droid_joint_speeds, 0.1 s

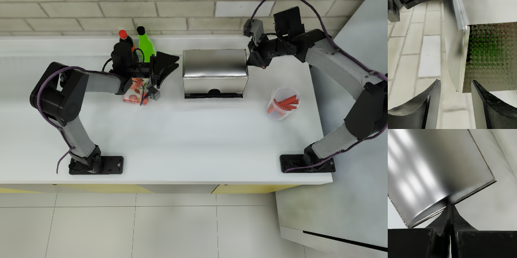R joints 24 94 76 -33 -26 -27, 352 -177 164, 34 63 -70, 87 -49 -2, 0. L joints -24 107 47 47 66 101, 350 94 162, 0 -100 -9, -1 9 -100, 37. Camera -158 25 878, 33 0 -94, -1 -100 -1

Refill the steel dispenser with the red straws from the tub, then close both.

[-0.01, 0.01, 0.00, 0.00, 0.00, 0.00, 1.00, 0.00, -0.01, 0.01, -0.01, 0.00, 0.00, 0.58]
